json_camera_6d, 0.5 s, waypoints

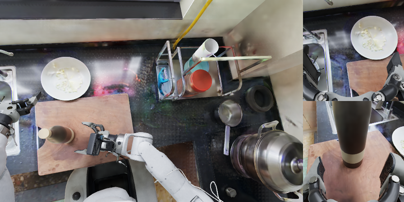R -278 136 654, -99 -17 -3, 15 -96 25, 102. L -435 -31 557, -13 -72 68, 98 3 21, 121. Camera 847, 22 -17 -96
{"right": {"position": [-0.278, 0.136, 0.654], "rotation": [0.070, -0.239, -0.968, 0.152, -0.957, 0.247], "gripper": 0.102}, "left": {"position": [-0.435, -0.031, 0.557], "rotation": [0.169, -0.695, -0.699, 0.977, 0.026, 0.211], "gripper": 0.121}}

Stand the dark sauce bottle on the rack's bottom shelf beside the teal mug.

{"right": {"position": [-0.355, 0.126, 0.650], "rotation": [0.079, -0.231, -0.970, 0.144, -0.960, 0.240], "gripper": 0.101}, "left": {"position": [-0.435, -0.031, 0.557], "rotation": [0.169, -0.695, -0.699, 0.977, 0.026, 0.211], "gripper": 0.121}}
